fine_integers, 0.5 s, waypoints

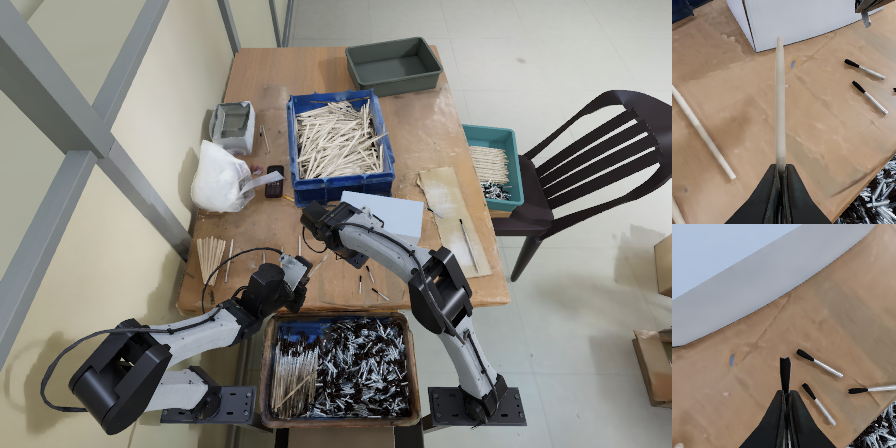R 354 -45 100, 29 -29 -91, -66 -75 3, 4. L 283 96 83, 63 -50 -60, -60 -80 2, 5. Camera -98 -2 952, 54 2 -84, 1 -100 -2
35376,-4453,9951,27262,-10187,5758,430,28278,9643,8268,24341,-8036,12134,541

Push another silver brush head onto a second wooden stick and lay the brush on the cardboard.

36003,-3653,8327,26270,-12275,6211,0,26534,8605,7509,22769,-10272,11659,44
